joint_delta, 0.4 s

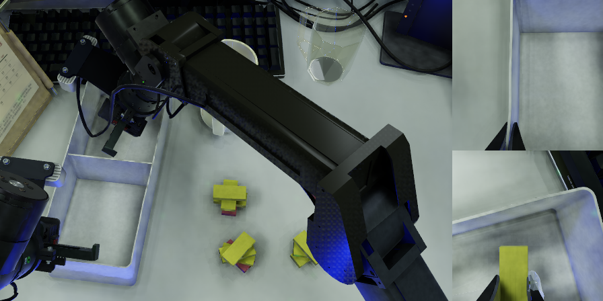R joints 41 146 137 -51 -5 -26, 445 110 58, 27 39 -88, 92 -38 12, 19. L joints -32 66 33 -21 -16 -19, 260 189 60, 56 -8 -83, -14 -99 0, 2. Camera -5 -5 711, 51 -4 -86, -1 -100 4

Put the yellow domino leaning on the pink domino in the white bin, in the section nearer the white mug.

R495504484529473459489 L500500500500500500498
